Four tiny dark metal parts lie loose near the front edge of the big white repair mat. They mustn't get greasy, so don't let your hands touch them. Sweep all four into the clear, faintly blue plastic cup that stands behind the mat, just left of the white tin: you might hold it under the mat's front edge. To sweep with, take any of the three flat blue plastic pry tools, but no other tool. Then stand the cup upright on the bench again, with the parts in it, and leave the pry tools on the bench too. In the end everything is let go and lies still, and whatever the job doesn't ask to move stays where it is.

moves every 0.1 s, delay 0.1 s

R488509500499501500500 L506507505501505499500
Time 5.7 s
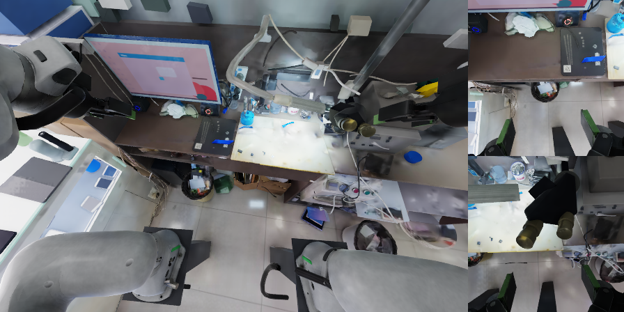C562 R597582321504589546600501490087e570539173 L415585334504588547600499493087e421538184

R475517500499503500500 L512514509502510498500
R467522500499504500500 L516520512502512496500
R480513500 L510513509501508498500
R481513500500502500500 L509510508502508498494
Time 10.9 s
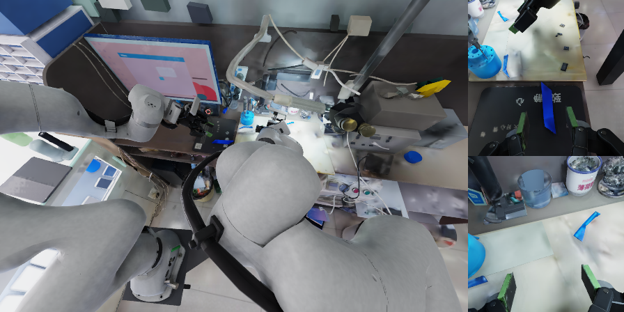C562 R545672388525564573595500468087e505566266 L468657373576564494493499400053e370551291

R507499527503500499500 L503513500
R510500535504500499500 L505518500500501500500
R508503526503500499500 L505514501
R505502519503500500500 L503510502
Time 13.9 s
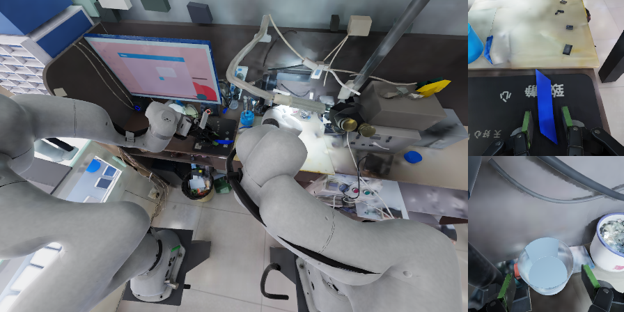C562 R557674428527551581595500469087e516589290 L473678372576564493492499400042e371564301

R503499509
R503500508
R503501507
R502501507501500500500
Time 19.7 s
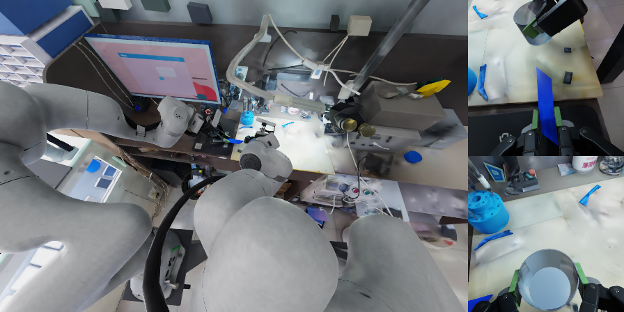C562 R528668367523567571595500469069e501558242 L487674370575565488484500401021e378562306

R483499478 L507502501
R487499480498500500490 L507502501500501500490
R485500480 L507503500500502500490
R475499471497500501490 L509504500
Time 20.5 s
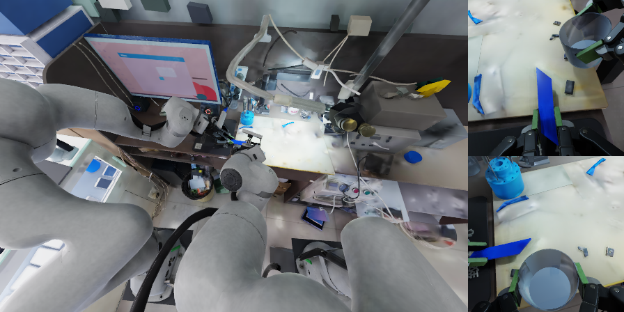C562 R512667350522571567595500468069e505553224 L493675369574565486481500402021e380564308

R485499478 L507503501
R487501482498500500490 L502502502
R483502481
R475503471497500501490
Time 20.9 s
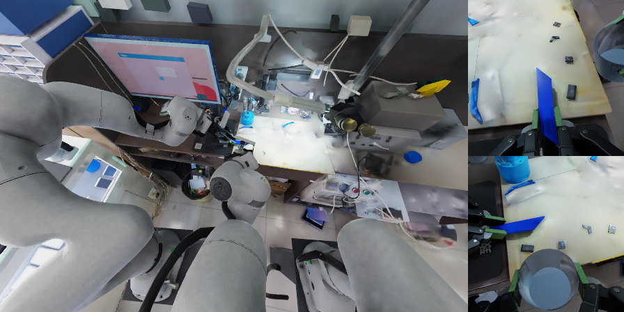C562 R505667341522573565595500468069e507551216 L495675369573566484480499402021e383564310

R485501479
R495514491
R497528498
R493532495499500500490
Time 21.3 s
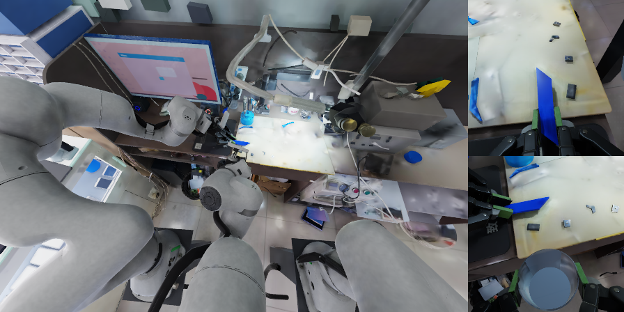C562 R499671334522574564595500468069e509551211 L495675369574566484480499402021e382565310

R495525497
R499519499
R501519502
R500517502
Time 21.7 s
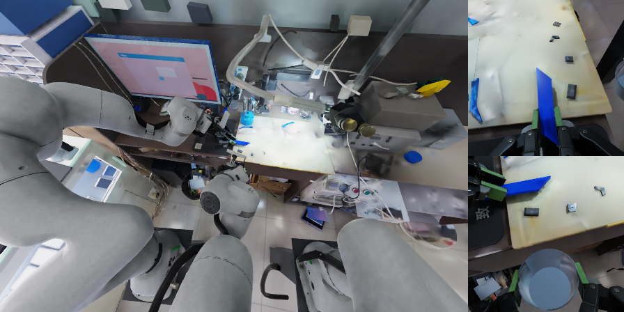C562 R498681334522574563595500467069e504558213 L495675369574566484480499402021e382565310

R499513500
R500509499
R500508500
R500506503
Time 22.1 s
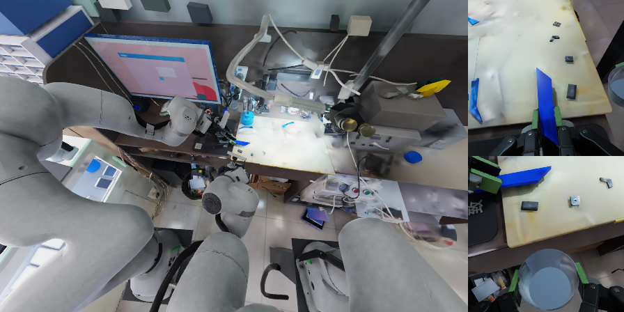C562 R498685334522574563595500467069e502561216 L495676369574566484480499402021e382565310

R500504505
R501502506
R501502504
R500502501
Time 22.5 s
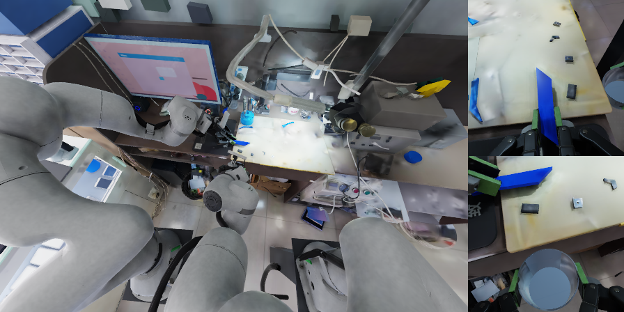C562 R498686336522574563594500467069e501563218 L495676369574566484480499402021e383565310

hold
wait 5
R500500502 L498503499
R499500505 L496506499
R499500506 L496507496
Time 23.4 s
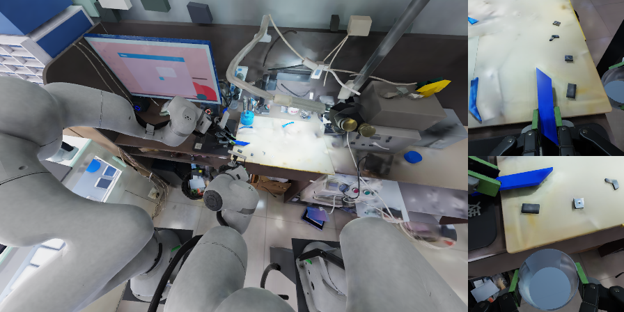C562 R498687337522574563595500468069e501563218 L494676369573566484480499402021e382565310

R498500506 L498504493
R499500503 L496501482501501501490
L494499474
L491498470500502500490
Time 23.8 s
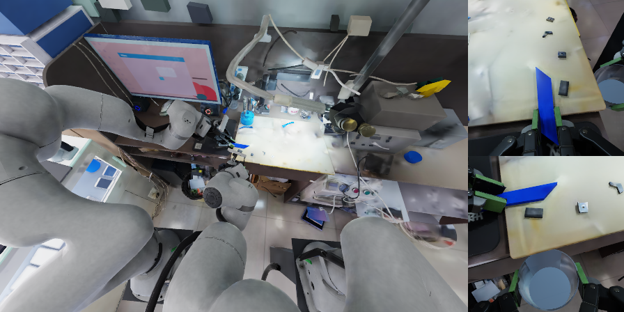C562 R498686338522575563595500468069e500563220 L493678363573567483478499402021e380565309

L492498472500502499490
L492498473500502500490
L494498472501502500490
L495497481e492496491
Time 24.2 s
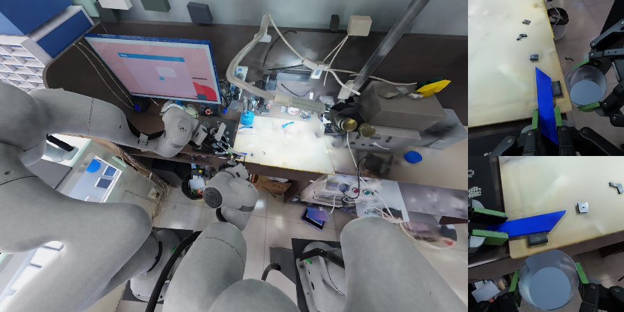C562 R498687338522575563595500468069e500563220 L490678351572566481475499403021e377562305

L497498490
L501494499
L505490501
R506500499 L516489510
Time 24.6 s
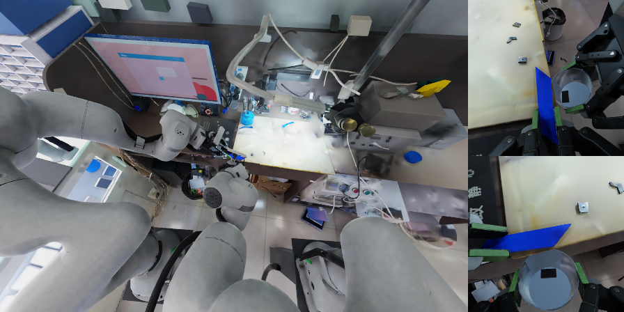C562 R498687338522575563595500468069e500563220 L490677349573566481475500403021e376561303

R512500498 L524492517499499501490
R516500497499501501490 L531495522499498501490
R518500495 L531498522
R519499495498502501490 L526502522500497500490
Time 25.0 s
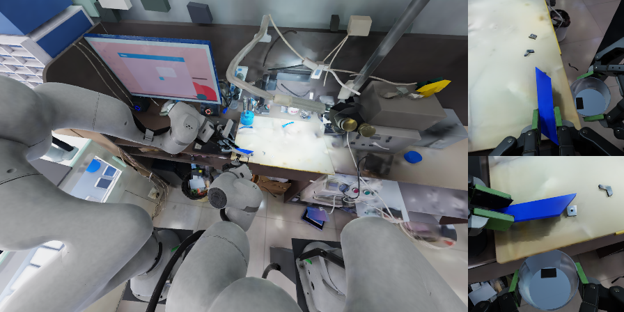C562 R503687338522575563594500467069e500562221 L500674356572567482476500403021e382561308

R521499495 L527503522
R520500494498502501490 L520507514
R522500494 L512511506
R513499497 L500510497
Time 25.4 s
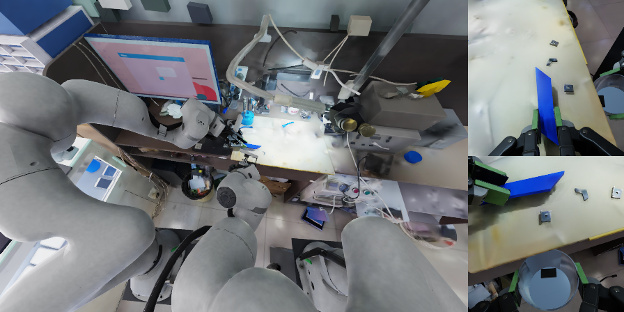C562 R512687336524576560593499464069e501559223 L510676363572567483478499403021e390565314

R504499499 L498505493
R498500499 L496500485500501500490
L494498479500502501490
L492498476500503501490
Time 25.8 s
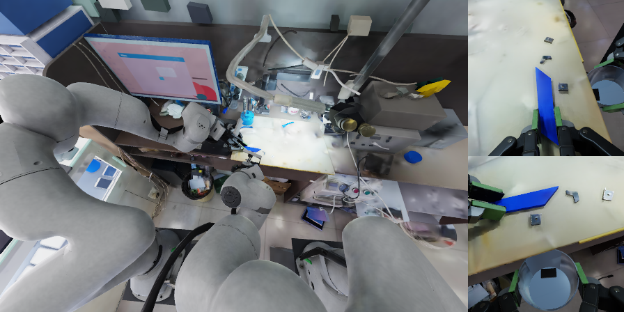C562 R513687336523577560593500464069e502558224 L509678359572567482477499403021e389566314

L492498477501503500490e486498492
L494498477501504499490e486501493
L493498477500503499490
L495498484
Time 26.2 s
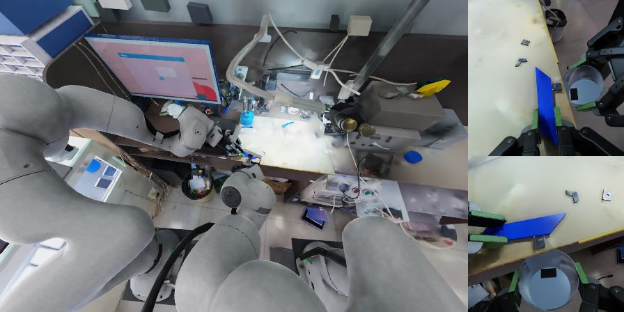C562 R513687336523577560593500464069e502558224 L506678348571567478471500404021e385565311

L498498491
L501493499
L503490502
R504500499499501500490 L512488513
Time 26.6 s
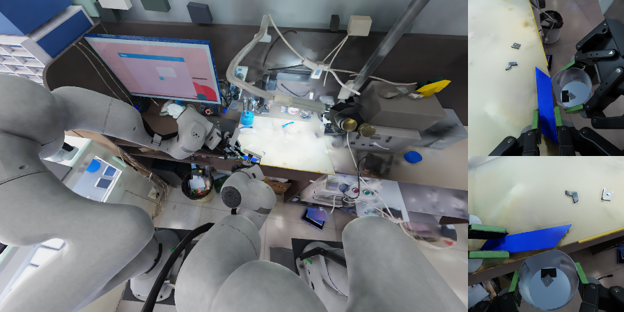C562 R513687336523577560593500464069e502558224 L506677347571567478470500404021e385564311

R509500498 L521490521
R509500498 L520495519
R510501499500501501490 L520499518
R513501497 L518502521
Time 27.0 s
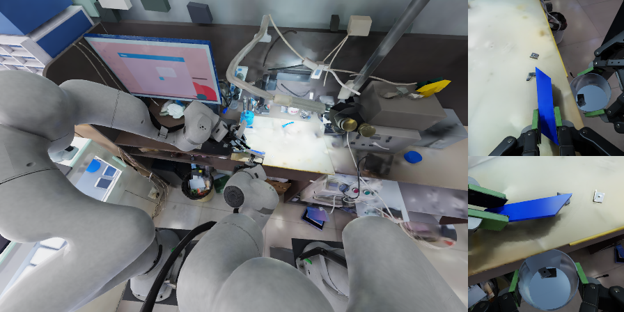C562 R517686335524577559593500463069e502557225 L513674354571567478470500405021e390564314

R512501498499501501490 L517501520
R512501497 L521501520500500501490
R512501498498501500490 L521501522
R511501498 L517500519
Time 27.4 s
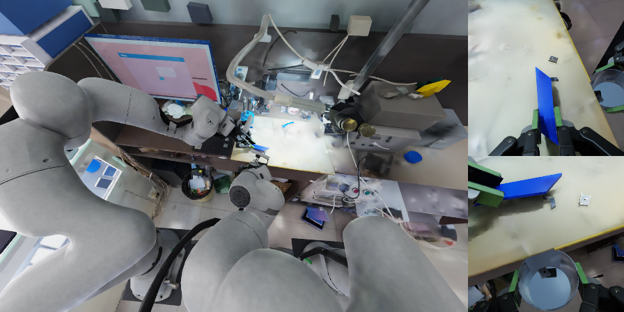C562 R523686334525578558592500461069e503555228 L522674364571568479471501404021e397568318

R509501498499501501490 L511507510
R510501498 L504511503e501514505
R508502498 L501509498e496512503
R502501499 L500505494
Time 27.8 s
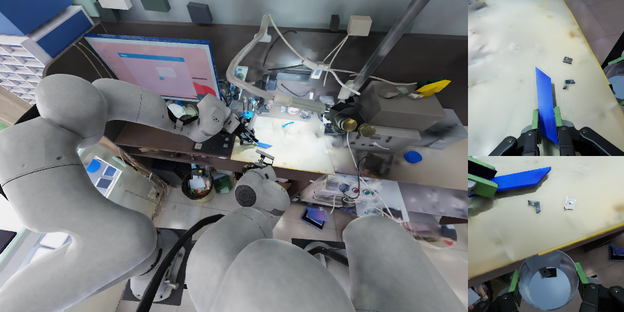C562 R526686333525578557592500460069e503554229 L525677366570568478470500405021e401570320

R498501500 L494500482500502501490
L490498473500504501490
L488497470500505500490
L488497472500505499490e481497493
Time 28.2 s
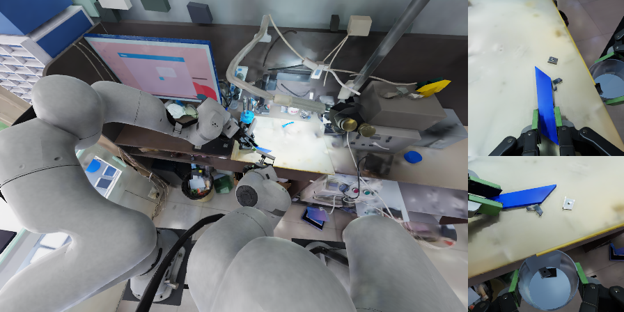C562 R527686333525578557592500460069e503554230 L523678358569568475466499406021e398570319

L488498472500505500490
L489498471500504500490
L493498481
L496498490
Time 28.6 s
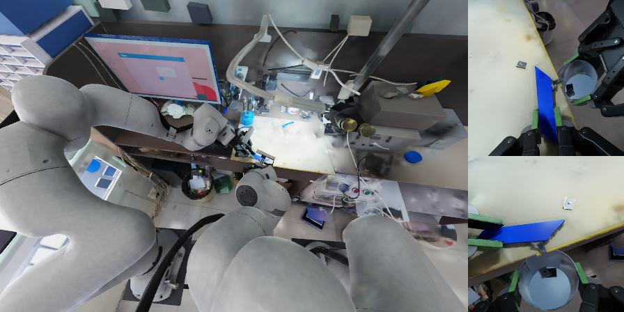C562 R527686333525578557592500460069e503554230 L519678347567568470460499408021e393569317

L500493499
L503489501
R506501499499501500490 L514488511500496500490
R511501498 L524492518499493501490
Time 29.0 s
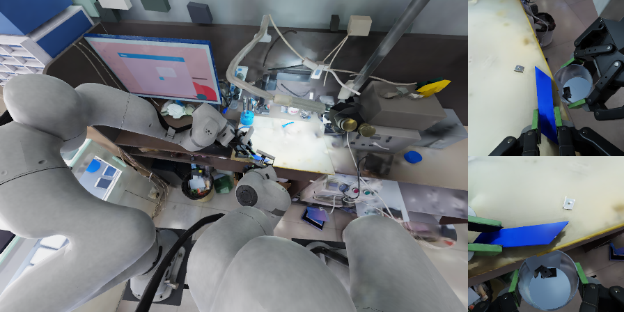C562 R527687333525579557592500460069e503554230 L519676347568568471461500408021e393568317

R513500497499501501490 L529496520500492501490
R514499497499501501490 L529499520500492501490
R517500496 L525501522500492500490e519509509
R517500497499501501490 L524501522500493500490e518511508
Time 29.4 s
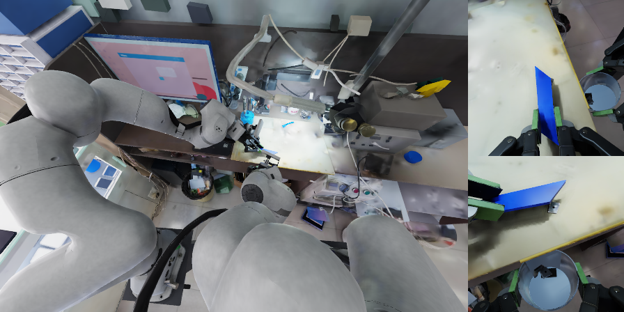C562 R532687332526580555591500458069e504553234 L530674355570568479472500404021e402568320

R517500496499501501490 L518507514500496500490
R517500496498501501490 L510512505
R510499497 L502510497
R503499499 L499505493
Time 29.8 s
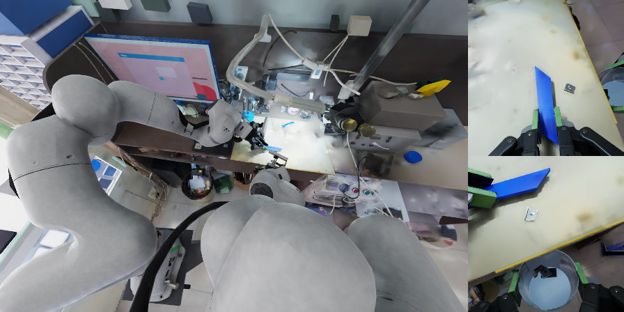C562 R539687331526581553590500456069e505551238 L537677360571569482476499403021e407572322

L495500484500502500490
L492498476500505500490
L493497484500503500490e487501497
L494497487500503500490e487503498
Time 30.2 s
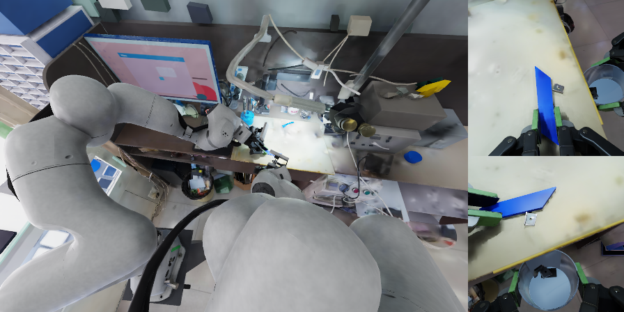C562 R539687330525581553590500457069e505550239 L535678353570569479472499404021e405572322

L495498486500503500490
L495498482499504499490
L496497491
L496498494
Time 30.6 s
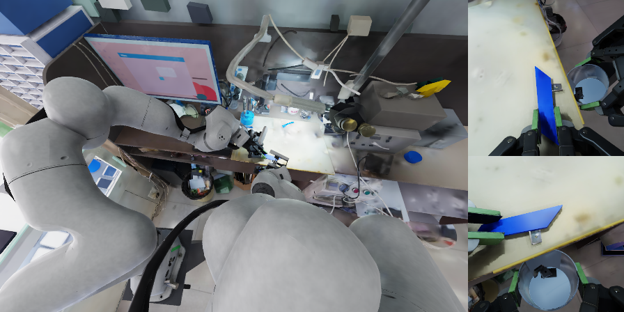C562 R539687330526581553590500457069e505550239 L534678348569568476468499405021e402573321

L497499492500502500490
L498498490
L497498492500502500490
L496498492
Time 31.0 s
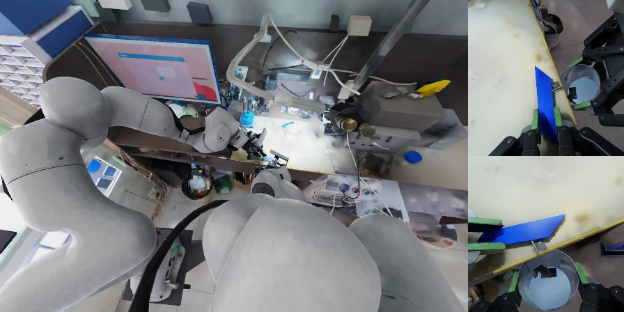C562 R539687330526581553590500457069e505550239 L533678345568568474465499406021e401573321

L496498492500502500490
L497498493
L498498496
L499498499
